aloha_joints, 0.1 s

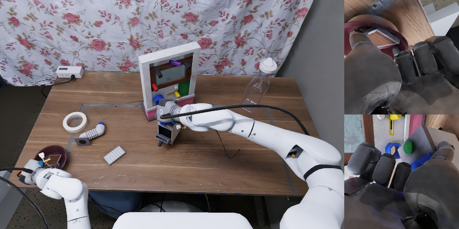R joints 6 -44 -74 -115 -68 18 42, 562 9 179, 58 -30 -76, -47 -88 -1, 70, tips -49 -129 235, -47 -216 236, -13 -144 135, 8 -147 132, 29 -154 129. L joints 72 -2 -18 -119 84 55 -35, 368 541 42, 23 -1 -97, -3 100 -1, 63, tips -67 130 226, -68 206 226, -25 147 126, -5 153 128, 13 161 121. Camera -9 17 968, 59 -1 -81, 1 -100 2
[1.260, -0.028, -0.312, -2.076, 1.463, 0.957, -0.604, 0.66, -0.067, 0.130, 0.226, -0.068, 0.206, 0.226, -0.025, 0.147, 0.126, -0.005, 0.153, 0.128, 0.013, 0.161, 0.121, 0.107, -0.770, -1.299, -2.006, -1.181, 0.317, 0.730, 0.74, -0.049, -0.129, 0.235, -0.047, -0.216, 0.236, -0.013, -0.144, 0.135, 0.008, -0.147, 0.132, 0.029, -0.154, 0.129]

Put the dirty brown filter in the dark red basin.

[1.297, 0.012, -0.305, -2.193, 1.531, 0.970, -0.742, 0.68, -0.067, 0.130, 0.226, -0.068, 0.205, 0.226, -0.025, 0.147, 0.126, -0.005, 0.153, 0.128, 0.013, 0.161, 0.121, 0.107, -0.770, -1.299, -2.006, -1.181, 0.317, 0.730, 0.29, -0.049, -0.129, 0.235, -0.047, -0.216, 0.236, -0.013, -0.144, 0.134, 0.008, -0.147, 0.132, 0.029, -0.154, 0.129]
